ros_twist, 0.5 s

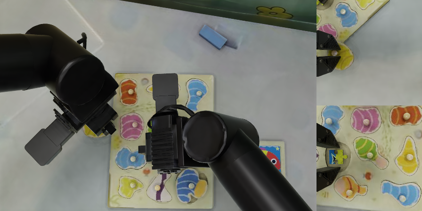R 256 11 23, 0 -1 -100, 17 -99 1, 36. L 299 155 55, -1 -1 -100, 60 80 -1, 11. Camera 157 15 1035, 20 3 -98, 13 -99 0

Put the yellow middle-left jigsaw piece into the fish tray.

right_twist: {linear: {x: 0.000, y: 0.003, z: -0.016}, angular: {x: 0.01, y: 0.00, z: 0.00}}
right_gripper: {position: 0.036}
left_twist: {linear: {x: 0.000, y: 0.000, z: 0.000}, angular: {x: 0.00, y: 0.00, z: 0.00}}
left_gripper: {position: 0.009}
